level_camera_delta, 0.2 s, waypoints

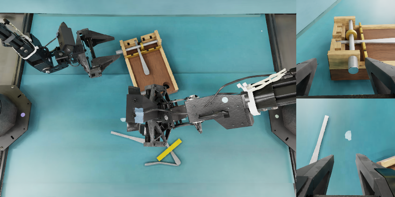R -30 595 118, -61 79 7, 2 -8 100, 23. L -113 627 356, 94 13 32, 32 1 -95, 60. Camera 685, 0 96 28, 100 0 0

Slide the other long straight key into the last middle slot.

R485498477494512482499 L502504498498501500501
